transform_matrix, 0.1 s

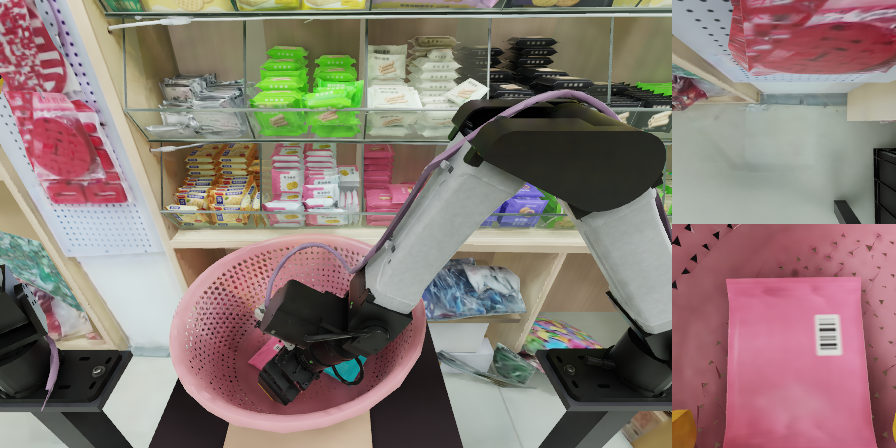R 75 74 -77, 34 50 -80, 83 -55 1, 77. L 271 571 307, 47 1 -88, 1 -100 -1, 94. Camera -246 -7 415, 83 0 -56, 0 -100 -1
right matrix: 0.440 0.833 0.337 0.075 0.667 -0.554 0.499 0.074 0.602 0.006 -0.799 -0.077; gripper: 0.077
left matrix: 0.880 0.011 0.475 0.271 0.005 -1.000 0.013 0.571 0.475 -0.009 -0.880 0.307; gripper: 0.094

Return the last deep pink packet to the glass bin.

right matrix: 0.441 0.832 0.337 0.080 0.666 -0.555 0.498 0.078 0.602 0.005 -0.799 -0.085
